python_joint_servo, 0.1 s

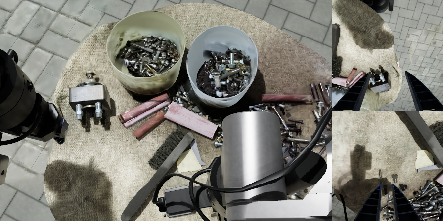R joints -105 -52 97 -130 93 -66 79, 243 -86 63, 1 1 -100, 93 38 1, 19. L joints -104 94 -92 -132 -77 -74 31, 273 250 144, 0 0 -100, -1 100 0, 69. Camera 134 -5 767, 34 8 -94, 22 -98 0
right.servo_j([-1.835, -0.914, 1.689, -2.277, 1.629, -1.145, 1.382])
right.gripper.move(0.019)
left.servo_j([-1.810, 1.633, -1.609, -2.300, -1.349, -1.289, 0.546])
left.gripper.move(0.069)

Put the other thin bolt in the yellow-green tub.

right.servo_j([-1.826, -0.916, 1.701, -2.295, 1.647, -1.142, 1.381])
right.gripper.move(0.018)
left.gripper.move(0.070)
